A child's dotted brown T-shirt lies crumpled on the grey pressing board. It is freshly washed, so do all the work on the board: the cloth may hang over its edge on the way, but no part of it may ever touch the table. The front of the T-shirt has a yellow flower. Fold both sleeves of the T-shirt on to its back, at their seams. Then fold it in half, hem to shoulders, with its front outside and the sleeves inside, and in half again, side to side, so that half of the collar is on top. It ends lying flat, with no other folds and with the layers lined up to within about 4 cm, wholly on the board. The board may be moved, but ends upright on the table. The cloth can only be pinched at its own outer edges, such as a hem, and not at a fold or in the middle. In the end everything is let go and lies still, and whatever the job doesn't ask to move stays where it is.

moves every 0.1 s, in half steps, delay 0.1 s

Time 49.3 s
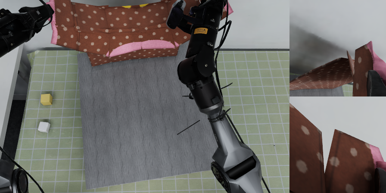C568 R544627378526495596515402491012 L448624356550535579569429487012

R496480498506494500490 L492494504
R500478496506496500490 L492494504
R500478494506496500490 L492494504
R500480494 L494496502
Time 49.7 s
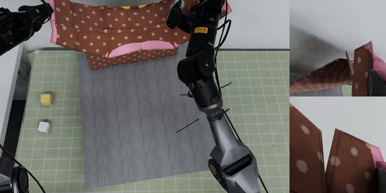C568 R543627378525495597514401491012 L447624356550535579569429488012

R502482496 L496496502
R502486496 L496496502
R504488496 L498496502
R502494496
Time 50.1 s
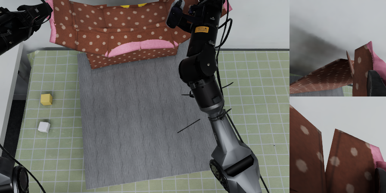C568 R543625378523494597515402490012 L447624356549535580569429488012

hold
hold
hold
hold
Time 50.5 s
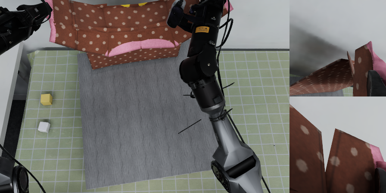C568 R543625378523493597515402489012 L447623356549535580569429488012

hold
hold
hold
hold
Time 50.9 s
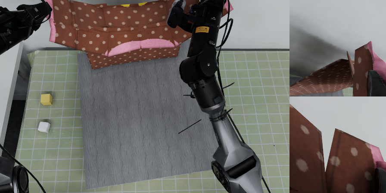C568 R544625378523493597515402489012 L447623357549534580569429488012

hold
hold
hold
hold
hold
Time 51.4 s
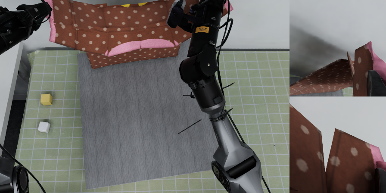C568 R544625378523493597515402489012 L447623357549534580569429488012

hold
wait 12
R502504494500508498490 L502504492500498504490
R503508486500516494490 L503508484498498510490
R509520478500524494490 L507518474497498516490
